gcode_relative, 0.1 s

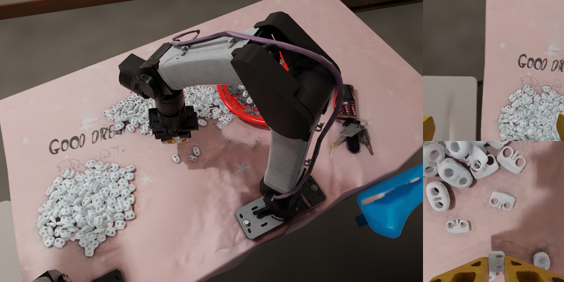R 240 -88 35, -2 0 -100, -31 -95 0, 10. L 281 272 305, 49 0 -87, 0 -100 0, 94. Camera -120 0 699, 42 -21 -88, -44 -90 0

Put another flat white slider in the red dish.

T1 G91 G1 X1.2 Y-7.4 Z4.5 A0.0 B0.0 C0.1 S4.1
